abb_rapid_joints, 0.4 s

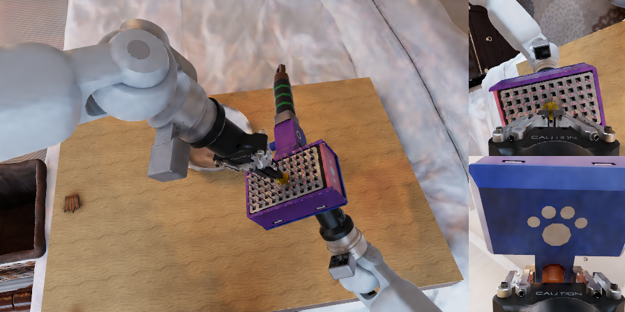R joints -60 47 -2 102 -27 39 40, 461 -112 392, 56 52 64, 6 -80 60, 42. L joints 97 58 -82 -108 -21 -37 29, 380 -76 447, 1 -61 -79, 16 78 -60, 6. Camera 86 -6 977, 53 0 -85, 0 -100 0
T_ROB_R: MoveAbsJ [-59.5,46.7,-2.2,101.6,-27.3,39.4,40.3], vmax, fine, tool0;
T_ROB_R: g_MoveTo 41.9;
T_ROB_L: MoveAbsJ [96.7,58.2,-81.7,-108.1,-21.2,-37.5,28.6], vmax, fine, tool0;
T_ROB_L: g_MoveTo 5.8;

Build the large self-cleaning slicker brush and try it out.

T_ROB_R: g_MoveTo 28.4;
T_ROB_L: MoveAbsJ [97.1,57.9,-81.9,-108.1,-20.1,-37.8,28.0], vmax, fine, tool0;
T_ROB_L: g_MoveTo 18.4;
